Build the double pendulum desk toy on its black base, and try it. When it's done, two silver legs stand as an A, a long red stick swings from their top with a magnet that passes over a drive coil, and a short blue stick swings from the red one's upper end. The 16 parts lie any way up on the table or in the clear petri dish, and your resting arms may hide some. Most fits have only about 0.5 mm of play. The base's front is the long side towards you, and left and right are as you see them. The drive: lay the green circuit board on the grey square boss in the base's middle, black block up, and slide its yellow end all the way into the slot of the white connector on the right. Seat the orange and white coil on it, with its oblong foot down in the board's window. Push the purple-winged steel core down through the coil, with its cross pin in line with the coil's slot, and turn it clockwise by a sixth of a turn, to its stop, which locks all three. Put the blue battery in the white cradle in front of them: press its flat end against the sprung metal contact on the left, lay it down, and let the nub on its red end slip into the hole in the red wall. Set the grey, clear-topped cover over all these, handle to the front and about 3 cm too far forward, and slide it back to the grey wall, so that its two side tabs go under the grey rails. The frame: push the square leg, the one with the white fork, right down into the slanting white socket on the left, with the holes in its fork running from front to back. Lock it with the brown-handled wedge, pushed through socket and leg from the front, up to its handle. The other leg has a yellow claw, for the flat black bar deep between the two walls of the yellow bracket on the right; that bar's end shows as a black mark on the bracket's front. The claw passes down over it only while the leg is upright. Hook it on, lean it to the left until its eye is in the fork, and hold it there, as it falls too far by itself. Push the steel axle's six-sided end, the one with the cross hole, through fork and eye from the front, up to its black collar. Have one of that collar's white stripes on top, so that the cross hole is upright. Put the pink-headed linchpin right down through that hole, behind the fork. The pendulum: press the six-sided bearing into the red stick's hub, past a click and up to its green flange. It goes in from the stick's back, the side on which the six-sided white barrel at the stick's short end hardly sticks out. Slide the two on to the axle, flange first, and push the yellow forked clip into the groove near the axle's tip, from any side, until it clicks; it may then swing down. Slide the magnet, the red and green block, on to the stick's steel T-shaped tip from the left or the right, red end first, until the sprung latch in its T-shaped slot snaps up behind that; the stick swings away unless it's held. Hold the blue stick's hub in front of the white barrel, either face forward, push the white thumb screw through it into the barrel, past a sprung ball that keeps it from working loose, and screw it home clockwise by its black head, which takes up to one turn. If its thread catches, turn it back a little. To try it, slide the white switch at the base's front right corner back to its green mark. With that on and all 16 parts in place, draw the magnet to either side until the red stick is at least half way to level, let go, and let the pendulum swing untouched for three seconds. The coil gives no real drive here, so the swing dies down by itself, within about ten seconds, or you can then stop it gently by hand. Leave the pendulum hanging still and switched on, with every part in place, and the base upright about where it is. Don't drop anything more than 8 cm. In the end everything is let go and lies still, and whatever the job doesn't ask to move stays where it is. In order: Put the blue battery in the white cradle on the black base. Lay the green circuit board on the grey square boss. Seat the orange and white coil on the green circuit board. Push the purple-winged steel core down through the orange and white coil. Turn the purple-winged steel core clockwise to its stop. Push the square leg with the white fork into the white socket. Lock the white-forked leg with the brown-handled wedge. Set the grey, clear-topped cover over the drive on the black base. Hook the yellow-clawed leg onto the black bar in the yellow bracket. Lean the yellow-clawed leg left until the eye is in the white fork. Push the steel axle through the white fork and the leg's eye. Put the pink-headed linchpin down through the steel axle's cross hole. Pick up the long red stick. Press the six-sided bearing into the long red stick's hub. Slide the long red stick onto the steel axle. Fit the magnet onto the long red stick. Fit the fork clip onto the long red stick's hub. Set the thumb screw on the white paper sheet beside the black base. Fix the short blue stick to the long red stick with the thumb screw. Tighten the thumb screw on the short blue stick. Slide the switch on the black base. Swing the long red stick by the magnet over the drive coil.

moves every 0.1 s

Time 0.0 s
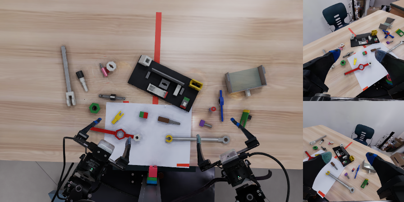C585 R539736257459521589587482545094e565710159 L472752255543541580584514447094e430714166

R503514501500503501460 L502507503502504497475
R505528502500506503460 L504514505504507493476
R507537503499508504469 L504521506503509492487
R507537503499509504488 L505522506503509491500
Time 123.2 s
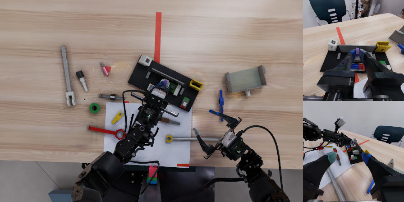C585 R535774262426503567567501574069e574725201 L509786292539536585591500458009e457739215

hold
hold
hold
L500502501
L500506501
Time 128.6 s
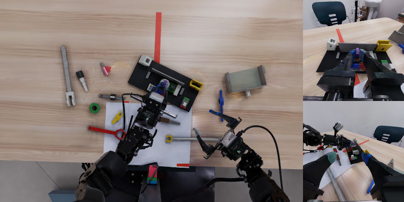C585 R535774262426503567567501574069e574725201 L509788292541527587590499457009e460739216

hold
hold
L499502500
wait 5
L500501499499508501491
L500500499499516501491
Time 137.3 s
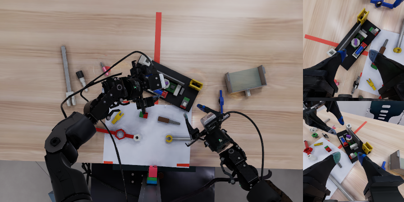C585 R528779270444542572581510558046e578721198 L501781288559579516522504403061e441719240

R483499515486508493500 L485497481506494484508
R481496518487508494500 L483497482506493485500
R482497518487508493500 L482497482506493485500
R483498517486508493500 L483497483506493485500
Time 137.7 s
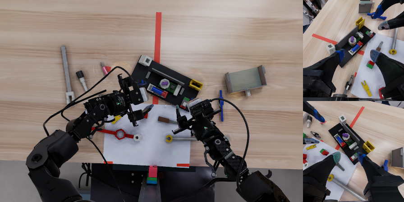C585 R522781277462566565590510543046e573725204 L495779281575559531533507406069e428721228

R483498516486508494500 L482498483505493485500
R483499516486509493500 L481497483505493485500
R483501517486508493500e471511529 L480498483506492485500e490504473
R484501517486508492500 L480498483506492486500e493505475
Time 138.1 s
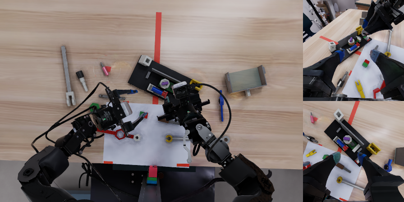C585 R515781282477582552595508530046e563729215 L490776274583536542543507410069e424722219

R486502516486509492500 L480499483505492486500
R487500517487508492500 L479500485505493487500
R492501511492505495500 L485502490503495493500
R496500509495504496500e481500511 L487503492502496494500
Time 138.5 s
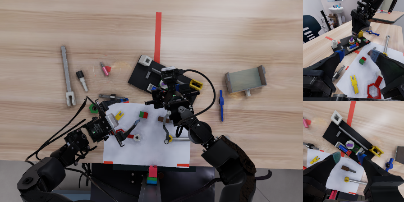C585 R510781287489591540598503520046e553729226 L484775269584519551551504414069e423723213

R498503505494504496500e481501508 L489497493503496492500
R493502504494503498500 L489502491502496494500
R495500506496503498500 L493500492502497494500
R498499505498502499500 L496501496501498497500
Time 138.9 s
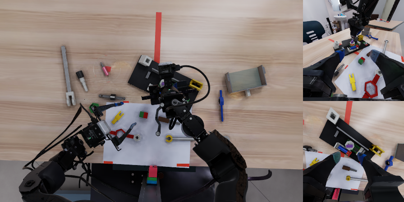C585 R509783288494594534599501516046e547729229 L481774266583510555555502416069e424724211

R499499502 L496501497502498497500
L495499495503497495500
R500498501 L494501493502497495500
R500499501 L493501494501498496500
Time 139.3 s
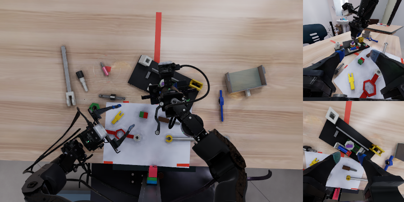C585 R509783288494594533599500516046e546729230 L479774265582503557557501418069e425726210

Re495503497 L495501496
R499499502e495503497 L498501498
R498500499
R499503497
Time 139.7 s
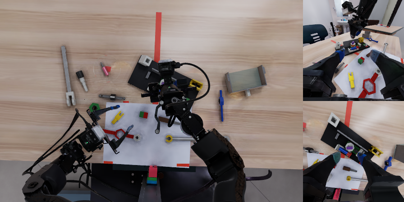C585 R508781290494594534599501515046e546729230 L478774264581502558558501418069e425726210

R501502498
hold
hold
hold
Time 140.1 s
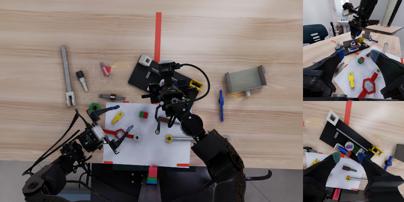C585 R509782289494594534599500516046e546729229 L478774264581502558558501419069e425726209

hold
hold
hold
R498506503501500499485
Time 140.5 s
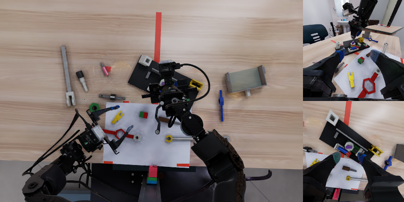C585 R509782289494594534599500515046e546729229 L478774264581502558558501419069e425726209

R498512505501499499485
R499513505500499499492
R501510504
R499507504
